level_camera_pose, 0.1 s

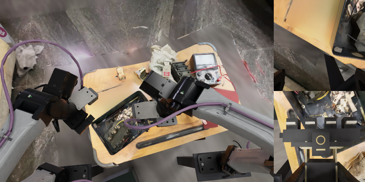R 68 650 132, -20 98 -4, -15 1 99, 33. L -199 653 140, 12 99 11, 75 -2 -67, 89. Camera 798, 0 95 33, 100 0 0
R517663283480598496485501599033 L450663285512599511575498433089

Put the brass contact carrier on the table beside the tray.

R527661283484599500496499600023 L455665282510599512578500438090
